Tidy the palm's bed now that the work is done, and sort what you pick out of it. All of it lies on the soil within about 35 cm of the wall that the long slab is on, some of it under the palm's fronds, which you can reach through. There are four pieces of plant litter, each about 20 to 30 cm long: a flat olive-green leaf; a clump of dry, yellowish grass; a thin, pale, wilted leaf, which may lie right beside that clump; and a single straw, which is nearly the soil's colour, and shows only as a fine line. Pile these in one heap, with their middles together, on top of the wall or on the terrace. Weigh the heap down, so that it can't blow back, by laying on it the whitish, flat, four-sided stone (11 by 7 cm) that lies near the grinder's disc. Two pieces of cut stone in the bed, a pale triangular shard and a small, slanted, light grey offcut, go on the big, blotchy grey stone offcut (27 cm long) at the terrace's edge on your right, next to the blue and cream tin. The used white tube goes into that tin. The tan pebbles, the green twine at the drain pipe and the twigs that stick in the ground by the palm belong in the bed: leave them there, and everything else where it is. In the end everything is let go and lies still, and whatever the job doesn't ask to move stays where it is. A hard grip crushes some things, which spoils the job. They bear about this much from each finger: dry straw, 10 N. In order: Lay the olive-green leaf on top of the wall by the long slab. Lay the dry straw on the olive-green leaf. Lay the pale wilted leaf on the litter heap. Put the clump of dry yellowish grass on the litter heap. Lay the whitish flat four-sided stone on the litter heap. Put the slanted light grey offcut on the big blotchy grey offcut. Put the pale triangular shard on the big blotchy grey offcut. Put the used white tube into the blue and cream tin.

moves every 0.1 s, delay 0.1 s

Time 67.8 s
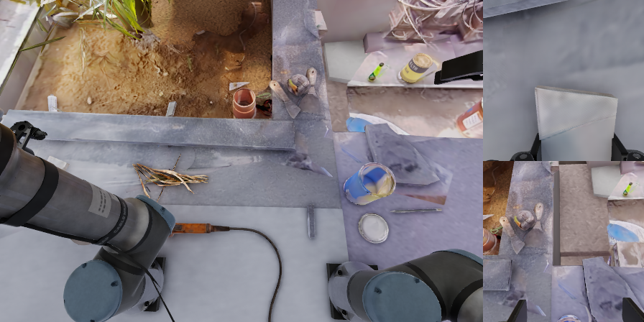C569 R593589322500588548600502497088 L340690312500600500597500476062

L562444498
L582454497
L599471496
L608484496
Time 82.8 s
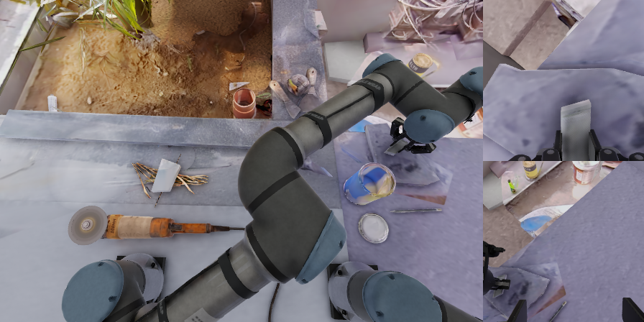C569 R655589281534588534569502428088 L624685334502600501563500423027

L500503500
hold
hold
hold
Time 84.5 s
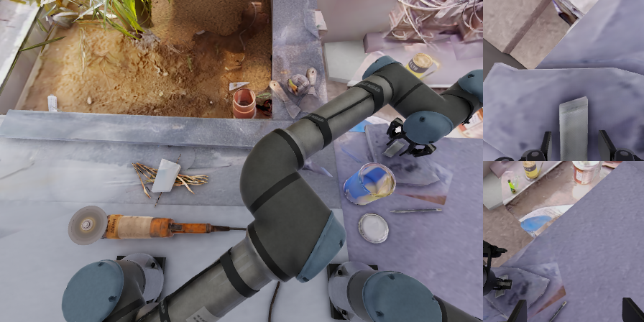C569 R655589281534588534569502428088 L624687334501600500563500423047

L500498501
hold
hold
hold
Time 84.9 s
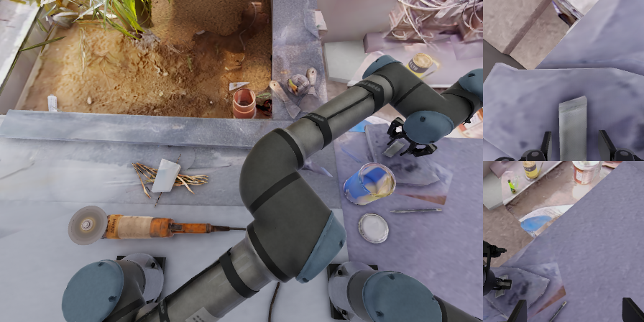C569 R655589281534588534569502428088 L624686334501600500563500423047

hold
L500495500
L500489500
L500473499501500498500
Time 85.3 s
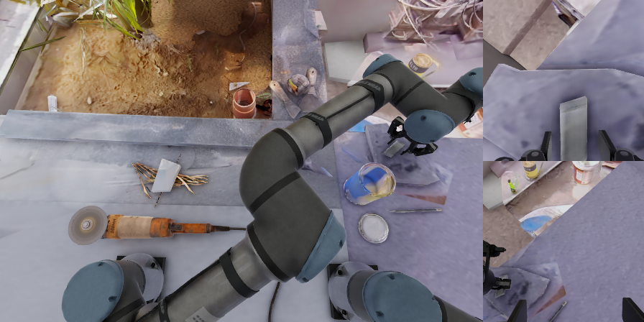C569 R655589281534588534569502428088 L624685334501600501564500423047

L500459499502500496500
L494438504503500495500
L488421508503500494500
L466427523500503499500
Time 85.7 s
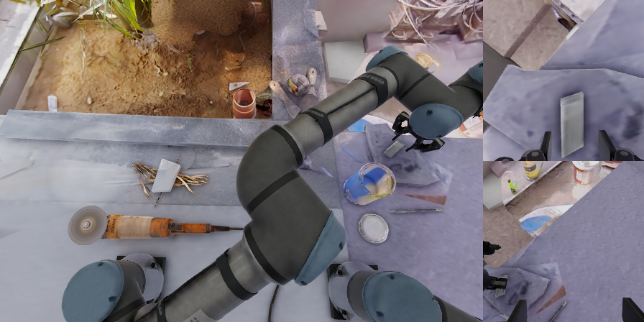C569 R655589281534588534569502428088 L624678334503600501563499423047

L446438537498506503500
L427461549497508505500
L415480557497509505500
L408494562497509503500
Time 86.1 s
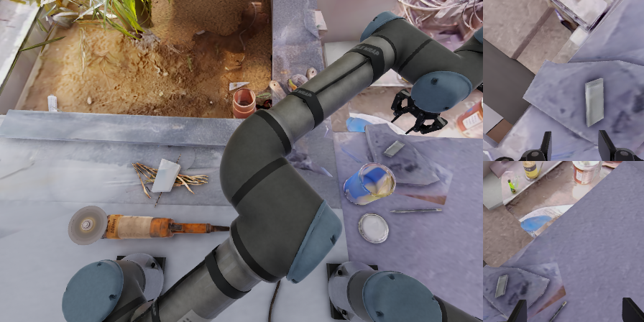C569 R655589281534588534569502428088 L613661342503600501560499420047

L404502565498509502500
L403507566498509501500
L402509566498510500500
L402510566498510500500
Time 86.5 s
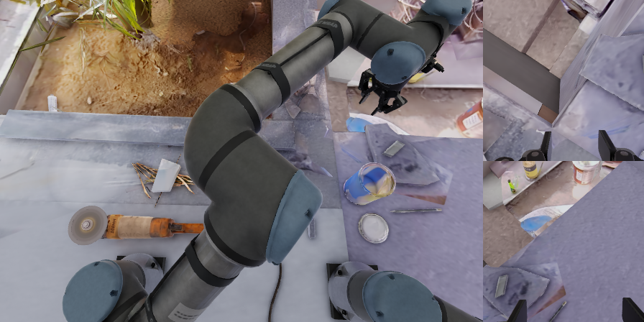C569 R655589281534588534569502428088 L590660358501600499554499416047

L402510565499510500500
L402510565499510500500
L402510565499509500500
L401510566499509500500
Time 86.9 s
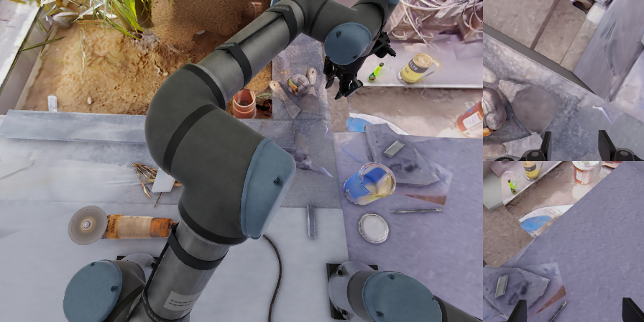C569 R655589281534588534569502428088 L567663374501600498547498412047

L401510566499509500500
L402510566499509500500
L402510566499510500500
L402511566499510500500
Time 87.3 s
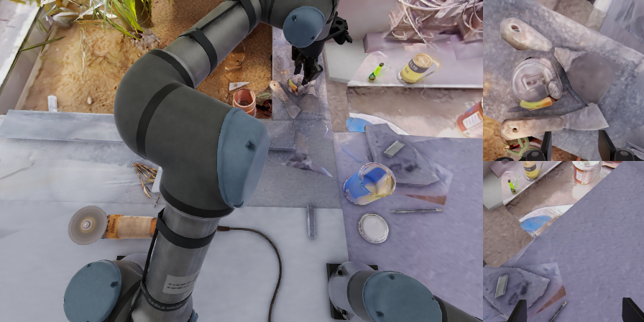C569 R655589281534587534569502428088 L543665390500600497540497408047

L402511567499510500500
L401514566498510500500
L402516567498509500500
L407526562498510500500
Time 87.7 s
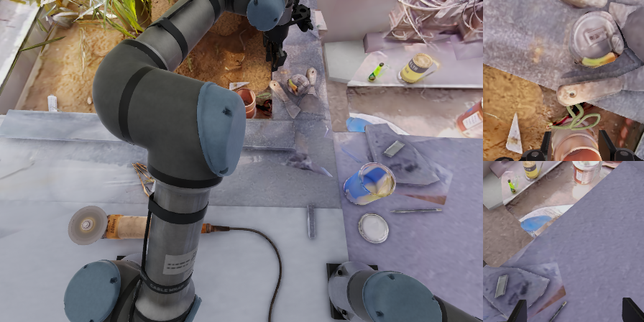C569 R655589281534587534569502428088 L522666404500600496533496406047

L413536557498510500500
L429552545499507500500
L443565534499505501500
L461569522
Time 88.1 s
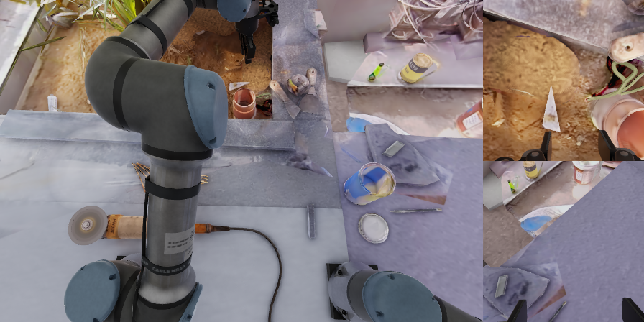C569 R655589281534587534569502428088 L499674420500600495525495403047

L475571512
L485562505
L492552501
L496539499
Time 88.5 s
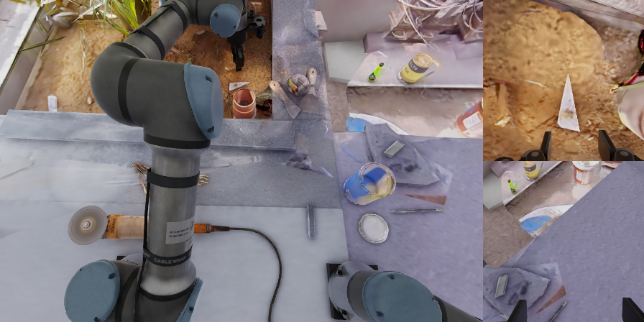C569 R655589281534587534569502428088 L491689425499600495523495403047

L498529498
L499520498
L499513498
L499509498
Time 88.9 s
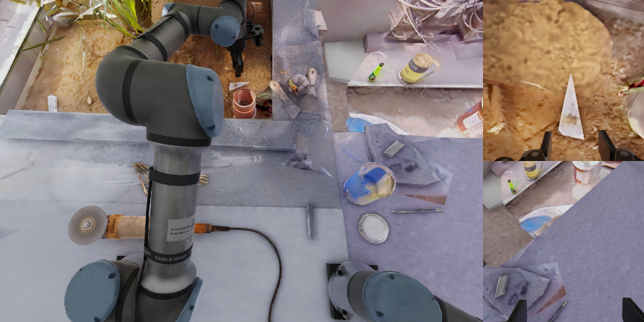C569 R655589281534587534569502428088 L491696425499600495523495403047

L499506498
L499505498
L500503499
hold
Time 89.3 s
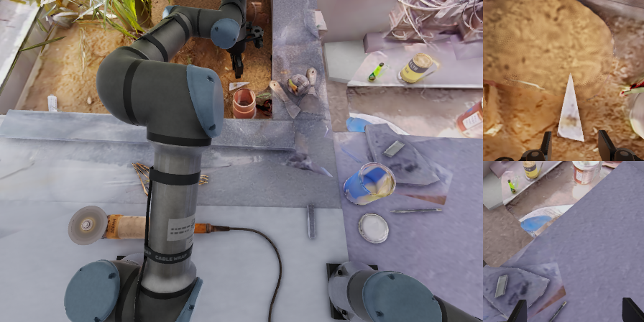C569 R655589281534587534569502428088 L490698424499600494523495403047

hold
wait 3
L500504500
L499510501
L498524501500500499500
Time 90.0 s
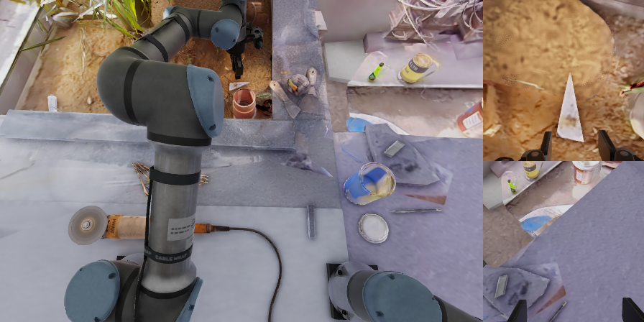C569 R655589281534587534569502428088 L490699424499600494523494403047

L497536501
L497541500
L497541499
L498534498
